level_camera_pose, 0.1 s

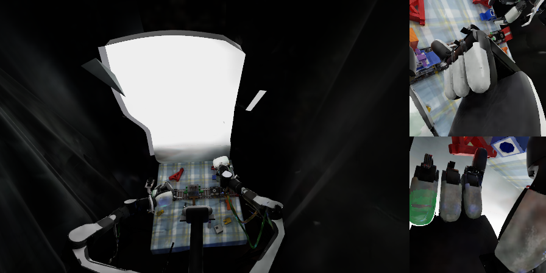R 57 1130 640, -50 87 0, 2 1 -100, 55, tips 52 118 67, 60 39 74, 27 85 -6, 44 78 -15, 57 75 -29. L -256 1067 531, -9 80 60, 100 9 3, 22, tips 38 -96 71, 42 -52 77, 19 -77 4, 34 -75 -9, 48 -74 -22. Camera 1183, -2 77 64, 100 3 0
R514782410450587500502501400055t500500500i500500500m500500500r500500500l500500500 L436767383491580560600509503022t500500500i500500500m500500500r500500500l500500500

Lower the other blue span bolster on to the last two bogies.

R514785410450587499502500400052 L436767383491580560600509503028t500501500i500499500
